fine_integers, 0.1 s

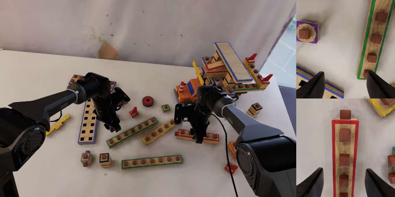R 385 -166 58, -1 0 -100, 100 -2 -1, 49. L 361 162 76, -2 0 -100, -70 -71 2, 52. Camera 2 -36 733, 60 8 -79, 13 -99 0
38542,-16586,5827,-22383,-21999,145,4859,36128,16227,7648,28964,-11884,-239,5231

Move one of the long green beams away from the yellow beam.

38544,-16578,5829,-22381,-22001,144,4980,35293,13782,8347,28608,-12812,-121,5304
